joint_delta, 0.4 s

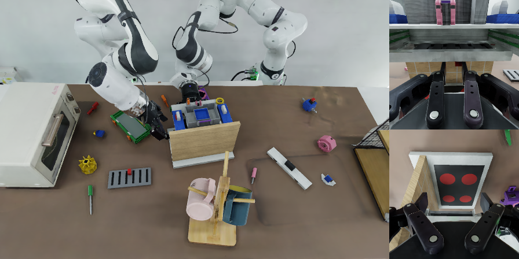R joints 4 4 17 -123 35 128 79, 493 -114 135, -9 49 -87, -98 -19 -1, 81. L joints 33 -77 -100 -134 41 156 -132, 435 -4 123, 99 16 -2, 16 -99 -1, 28. Camera 1031 -35 884, -58 3 -81, 1 100 2

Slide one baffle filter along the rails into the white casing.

R500501500500500500500501 L499501492507497475498530
